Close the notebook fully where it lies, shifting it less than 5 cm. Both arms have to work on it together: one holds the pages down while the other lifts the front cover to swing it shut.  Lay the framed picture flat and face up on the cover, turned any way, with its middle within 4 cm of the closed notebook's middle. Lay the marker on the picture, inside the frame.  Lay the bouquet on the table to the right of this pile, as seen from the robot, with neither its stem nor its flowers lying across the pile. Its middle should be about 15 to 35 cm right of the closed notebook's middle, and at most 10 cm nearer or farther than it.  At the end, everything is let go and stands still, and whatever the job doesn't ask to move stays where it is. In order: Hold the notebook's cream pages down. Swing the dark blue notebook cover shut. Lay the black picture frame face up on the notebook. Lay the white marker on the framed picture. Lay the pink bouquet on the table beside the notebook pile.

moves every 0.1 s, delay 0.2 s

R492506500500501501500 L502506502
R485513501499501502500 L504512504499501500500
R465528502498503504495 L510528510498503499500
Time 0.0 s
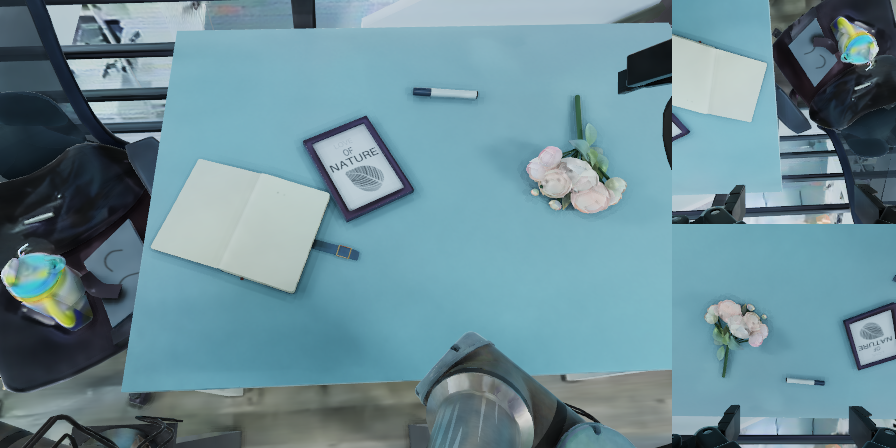C566 R584586330498588547400500495087 L402585322499587549400499499088

R449542503497505505495 L516542516496505499500
R434554504497506507492 L522557521495507498500
R424562504496507508490 L526567525494508498500
R418566504496508508492 L529574527493508497500
R415569504496508509493 L530577528493509497500
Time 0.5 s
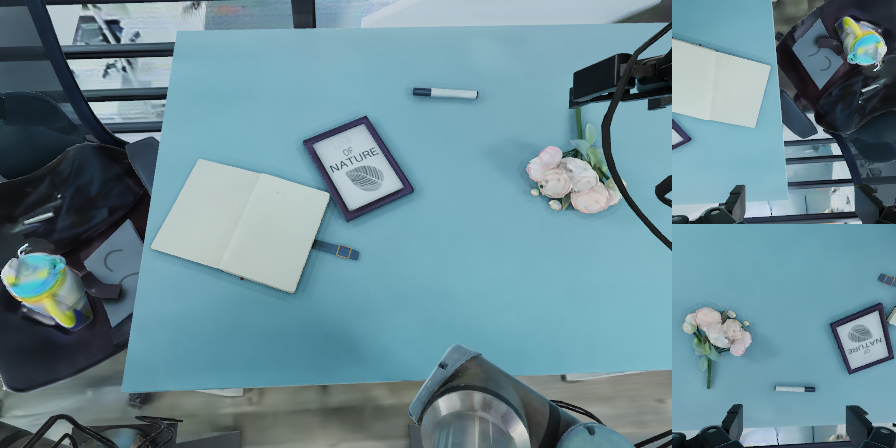C566 R573595331495589545400496498083 L405594326501588547400500502088

R414570504495508509492 L531579528493509497488
R413571504495508509494 L531580528493509497488
R413571504495508509493 L531580528493509498488
R412572503495508509493 L530581529493509498490
R412572503496508509492 L530581529493509498500
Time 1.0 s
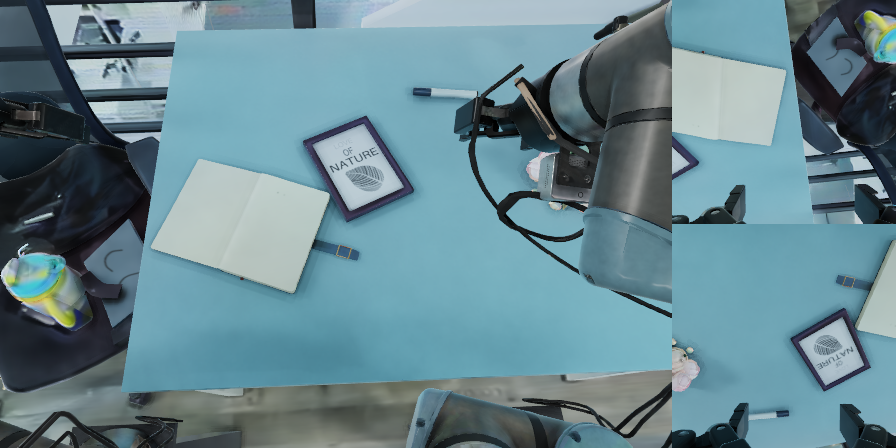C566 R548616333491590542401487507074 L414617334508591540401504511083

R412572503496508509493 L530581529493509497500
R413571503496508509485 L531581528493509497500
R413571503495508509486 L531581528493509497500
R413571503495508509489 L530579527493509497500
R413572502495508509489 L530578527493509498500
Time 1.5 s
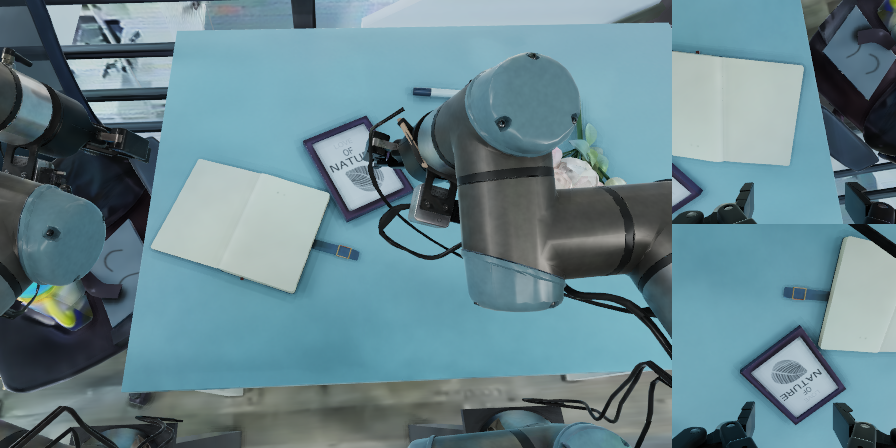C566 R522637335486591538404478516066 L423641343513594532402507520076

R419567502496508508500 L527570524494508498500
R424563502496507508500 L524562522495507498500
R440550501497506506500 L519548517496505498500
R453537502498504505500 L515536513497504499500
R469524501499503503500 L510523509498503499500
